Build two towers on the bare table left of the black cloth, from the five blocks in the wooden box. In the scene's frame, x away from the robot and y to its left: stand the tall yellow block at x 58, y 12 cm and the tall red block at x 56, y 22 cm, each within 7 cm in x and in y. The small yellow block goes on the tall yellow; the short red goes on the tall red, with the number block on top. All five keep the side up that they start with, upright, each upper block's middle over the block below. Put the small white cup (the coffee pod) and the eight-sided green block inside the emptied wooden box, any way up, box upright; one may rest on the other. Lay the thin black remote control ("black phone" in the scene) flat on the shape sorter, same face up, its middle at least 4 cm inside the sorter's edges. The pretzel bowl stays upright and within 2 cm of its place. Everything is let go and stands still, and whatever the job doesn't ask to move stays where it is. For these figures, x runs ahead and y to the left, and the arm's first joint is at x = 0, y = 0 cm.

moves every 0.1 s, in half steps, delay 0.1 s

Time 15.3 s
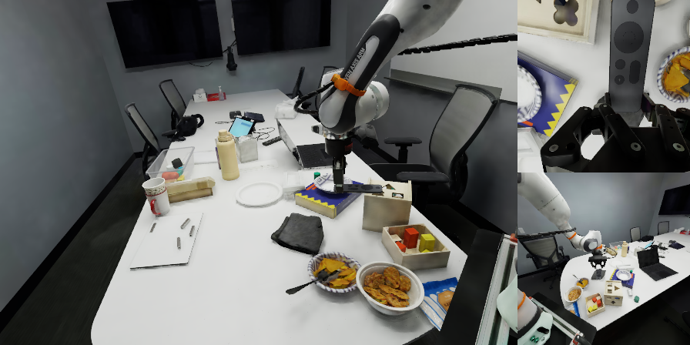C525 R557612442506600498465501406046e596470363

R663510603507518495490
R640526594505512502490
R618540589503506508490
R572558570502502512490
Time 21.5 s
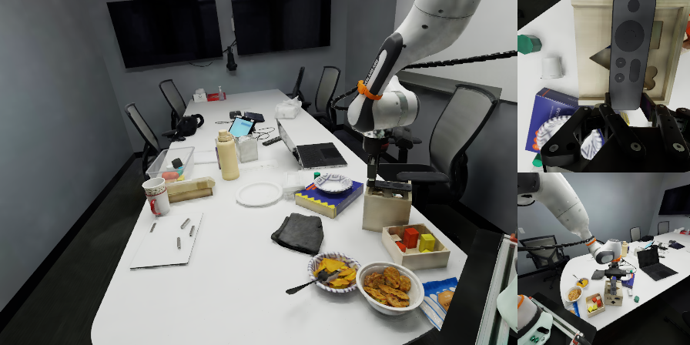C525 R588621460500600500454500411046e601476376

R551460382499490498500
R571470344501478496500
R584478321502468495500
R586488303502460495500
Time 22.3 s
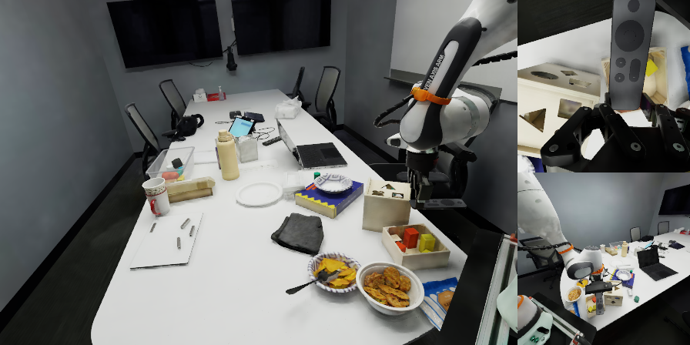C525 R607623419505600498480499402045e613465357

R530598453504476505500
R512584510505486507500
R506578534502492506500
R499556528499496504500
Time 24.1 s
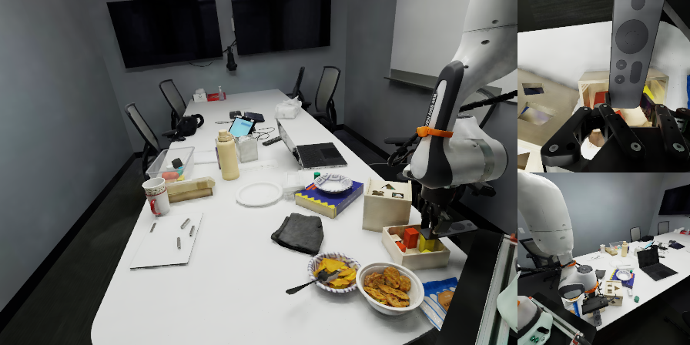C525 R612641413501600502492502400046e614474377

R500500500500500500500
hold
hold
hold
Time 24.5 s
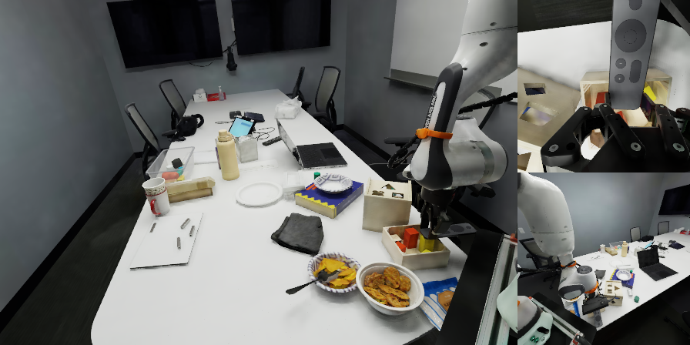C525 R612641414501600503492503400046e614475378

R501494491498500501460
R500490483496500499460
R500474483496500499460
R500458483
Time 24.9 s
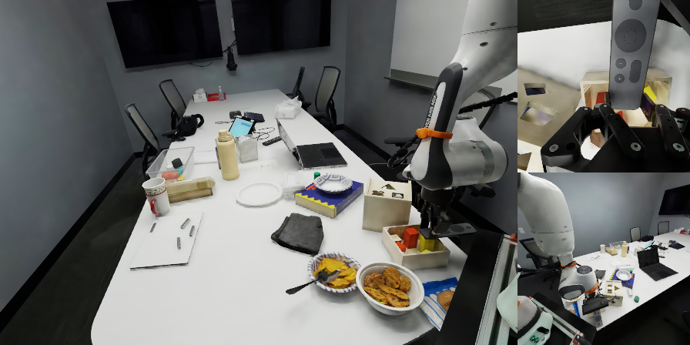C525 R612641414501600503492503400046e614475377

R500412483
R500368483
R501322491496502499490
R502292499498506501490
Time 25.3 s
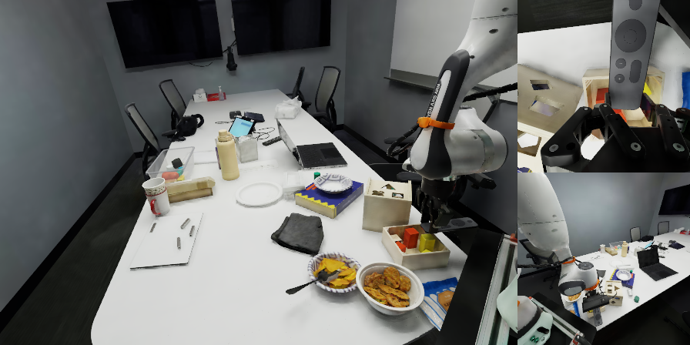C525 R612634414500600500493500400045e614470366

R502276499503510501490
R501274496508514504490
R501294496508516504490
R502316499505516502490
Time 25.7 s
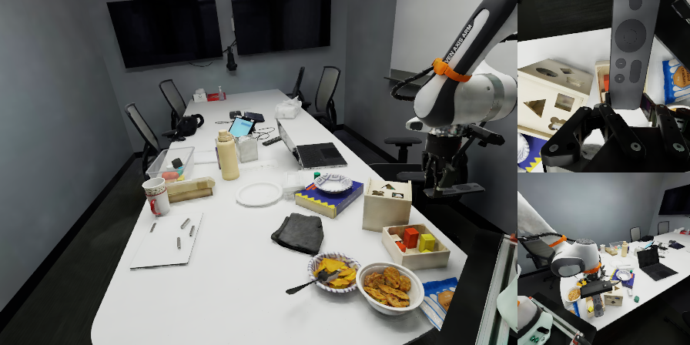C525 R612605418499600500489500401045e616462332

R503364514503516503490
R505406530501514502490
R511448564497516503490
R514478597492518503490
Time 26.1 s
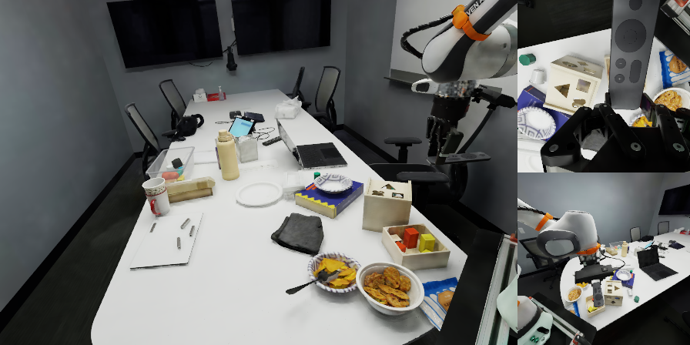C525 R612585422497600505483505402045e617464314

R498494630491522503490
R480506656489524506490
R434512654489524506490
R396514642492524507490
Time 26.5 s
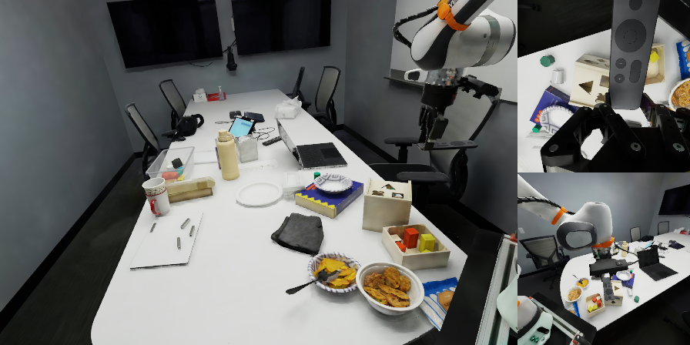C525 R612581439495600506475504403045e616462328

R380514614493522505490
R380510591495520504490
R402534565497518503490
R425558551497518503490
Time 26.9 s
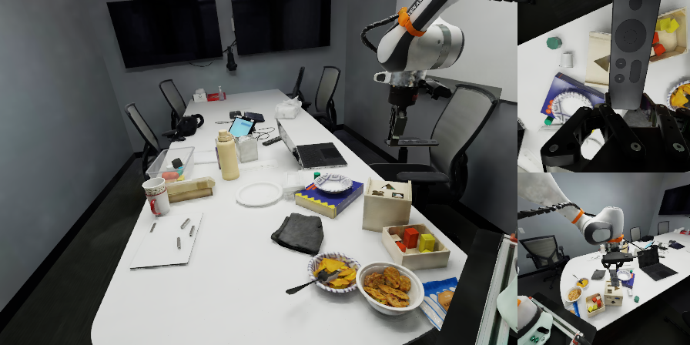C525 R596584455493600504467501406045e614463348

R451608535497518503490
R468648524497520503490
R483660517499518503490
R490658508498514501490
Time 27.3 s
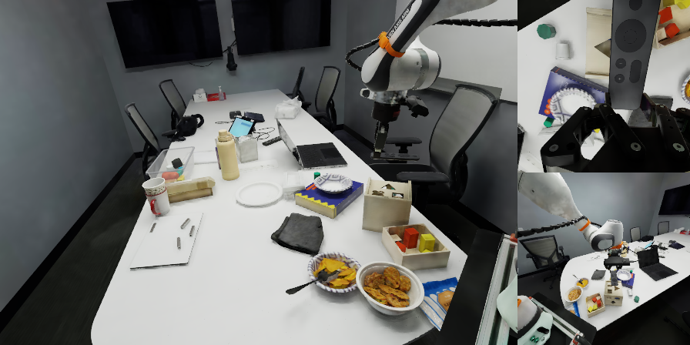C525 R589599460490599504461500408045e611467361

R492626503498510501490
R492594501500506500490
R492550503
R493518505
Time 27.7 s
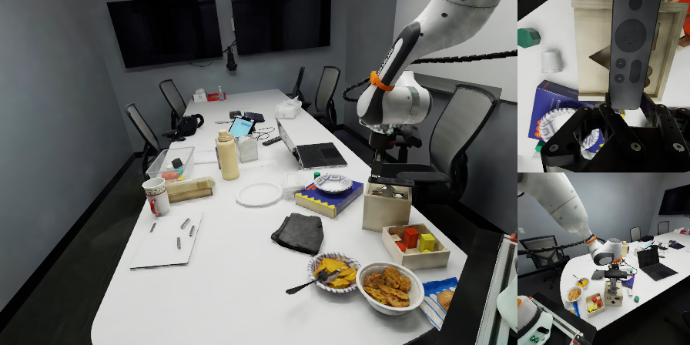C525 R588619460490599503456499410045e609474375

R494498506
R494490506
R493490505
R494492502
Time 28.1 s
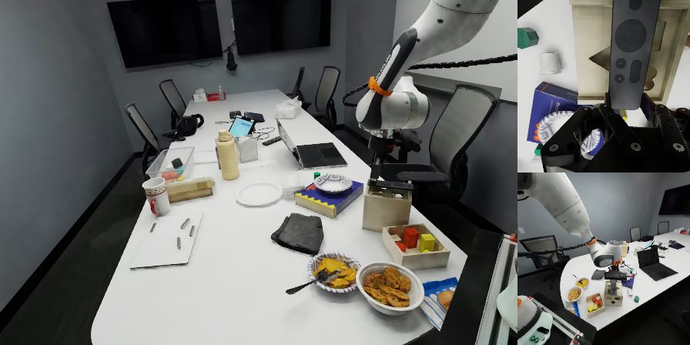C525 R588621460490599504456499410045e608475377

R494492500
R496492499
R496494499
R499494498
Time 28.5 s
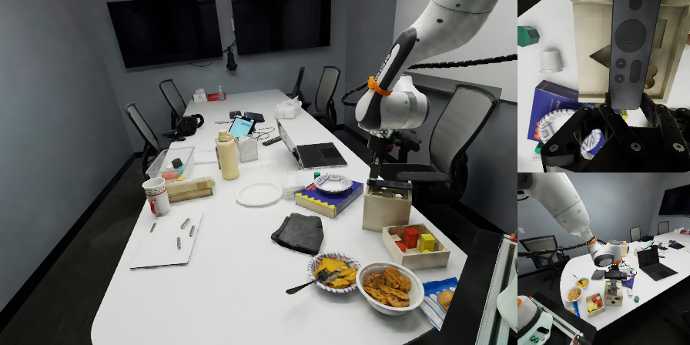C525 R588621461490599504456499410045e608475377

R499494498
R499494498
R499494498
R499494498
R499494498
R501494497
R503496497
R505496496
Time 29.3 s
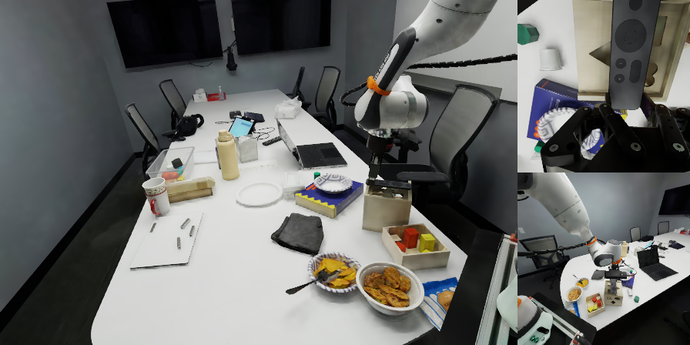C525 R587621461490599504456500410045e608475377

R505496496
R503498497
R502498495
R502498495e499498496
R502498495e499498496
R503498497e499498496
R503498497e501498496
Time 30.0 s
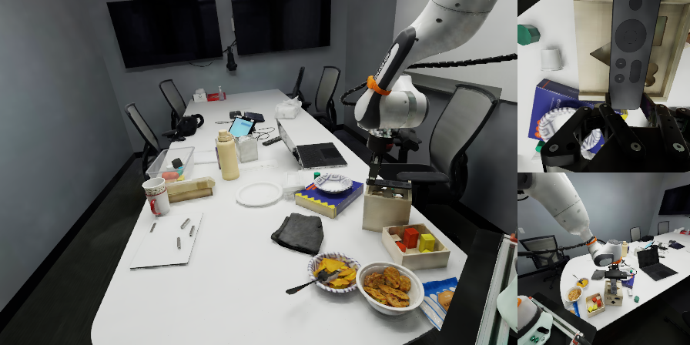C525 R587620461490599505456500410045e608475377

R503498497
R503498497
R503498497
R503498497
R503498497
R501498496
R501498496
R501498496
R501500496
R501500496
R501500496
R501500496
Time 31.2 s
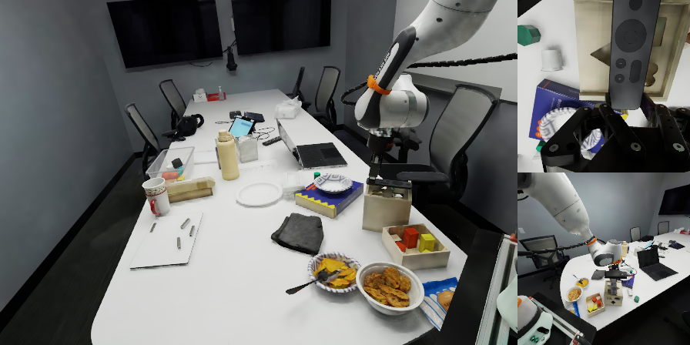C525 R587620461490599505456500410045e608475376

R501500496
R501510496
R501518496
R501518496
R501518497
R500516500
R500516500
R500516500
R500516500
R500514500
R501514502
R499514503
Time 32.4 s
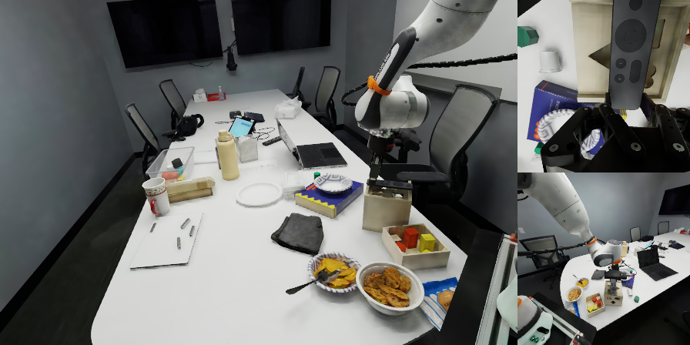C525 R588621460490599504456499410045e608475377

R499512503
R499510504
R499510504
R499510504
R499510504
R499510504
R499508504
